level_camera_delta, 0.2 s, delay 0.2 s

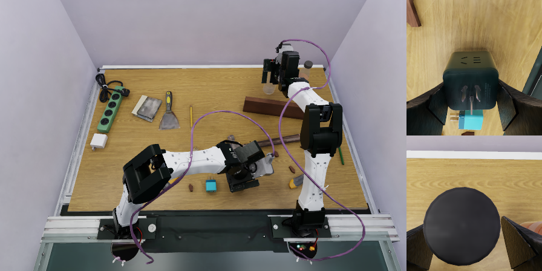R 308 832 790, -2 49 87, 100 0 3, 81. L 122 903 323, 37 93 6, 16 0 -99, 57. Camera 942, 0 87 50, 100 0 0

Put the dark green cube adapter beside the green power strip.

R501504498499501500501 L499502500500501500458
